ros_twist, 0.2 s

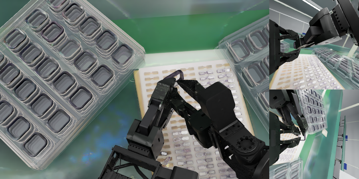R 363 -102 110, 70 35 -62, 47 -88 3, 13. L 367 -90 114, 86 -47 -20, -31 -17 -94, 39. Camera 164 3 863, 25 -1 -97, -5 -100 0

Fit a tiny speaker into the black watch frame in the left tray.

right_twist: {linear: {x: 0.010, y: 0.007, z: -0.007}, angular: {x: 0.00, y: 0.00, z: 0.00}}
right_gripper: {position: 0.010}
left_twist: {linear: {x: -0.003, y: -0.002, z: -0.002}, angular: {x: 0.00, y: 0.00, z: 0.00}}
left_gripper: {position: 0.000}
